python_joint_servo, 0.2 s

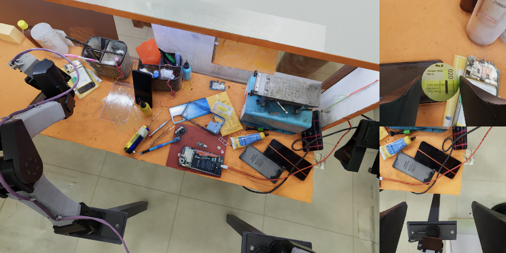R joints -12 84 111 -86 -6 -9, 275 -356 327, 51 0 -86, -1 -100 0, 87. L joints 20 117 66 30 -36 -19, 469 574 93, 51 81 -30, 86 -50 10, 48. Camera 154 1 774, 28 4 -96, 15 -99 0
right.servo_j([-0.201, 1.471, 1.938, -1.508, -0.099, -0.163])
right.gripper.move(0.087)
left.servo_j([0.342, 2.049, 1.147, 0.522, -0.634, -0.339])
left.gripper.move(0.048)

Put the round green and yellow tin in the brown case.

left.servo_j([0.390, 2.136, 1.172, 0.509, -0.609, -0.315])
left.gripper.move(0.033)
